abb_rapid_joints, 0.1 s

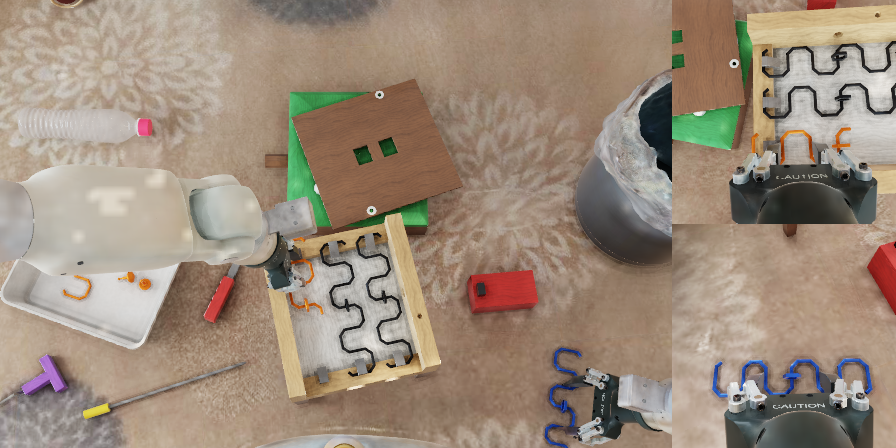R joints -28 33 -70 65 24 14 -20, 252 -347 12, 8 41 -91, 98 -19 0, 68. L joints -17 -61 99 -84 -66 27 8, 423 81 145, 7 -27 -96, -97 -25 0, 38. Camera 106 14 1238, 34 1 -94, 4 -100 0
T_ROB_R: MoveAbsJ [-28.2,32.7,-69.8,64.7,23.6,13.6,-19.6], vmax, fine, tool0;
T_ROB_R: g_MoveTo 68.2;
T_ROB_L: MoveAbsJ [-17.0,-60.5,99.1,-83.9,-65.7,26.7,7.6], vmax, fine, tool0;
T_ROB_L: g_MoveTo 38.4;

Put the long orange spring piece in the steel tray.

T_ROB_R: g_MoveTo 49.8;
T_ROB_L: MoveAbsJ [-21.5,-57.5,99.0,-89.5,-66.1,29.2,8.1], vmax, fine, tool0;
T_ROB_L: g_MoveTo 0.0;
